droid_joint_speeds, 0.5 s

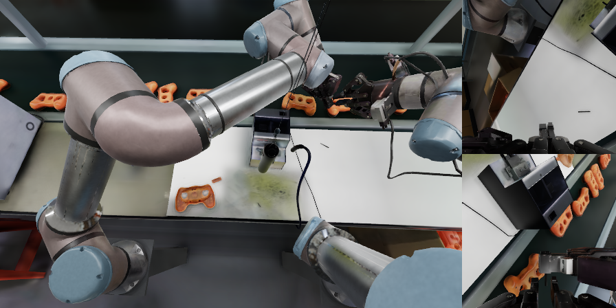R joints 57 -102 128 -125 -49 16, 500 -312 236, 47 47 -74, 53 52 67, 17. L joints 42 -45 55 -103 -138 -3, 490 -280 225, -52 -53 -67, 47 48 -74, 2. Camera 78 -3 757, 40 3 -92, 4 -100 -2

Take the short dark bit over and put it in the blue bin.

[-0.03, -0.04, -0.02, 0.08, 0.00, -0.04, 0.82, 0.01, 0.00, -0.03, 0.05, 0.00, 0.02, 1.00]
